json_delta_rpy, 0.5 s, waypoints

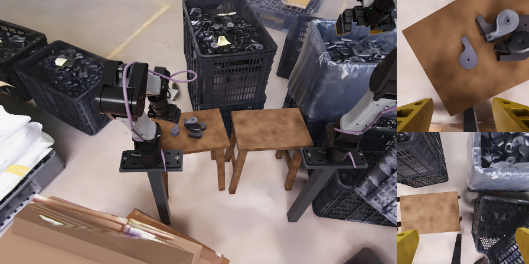R 274 -360 851, 49 -2 -87, -1 -100 2, 94. L 199 271 533, 30 -10 -95, -30 -95 0, 56. Camera -521 161 1332, 63 -1 -78, -2 -100 0

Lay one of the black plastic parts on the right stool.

{"left": {"position": {"x": 8.8, "y": -14.7, "z": -53.9}, "rotation": {"roll": -0.6, "pitch": -1.8, "yaw": -1.3}}}
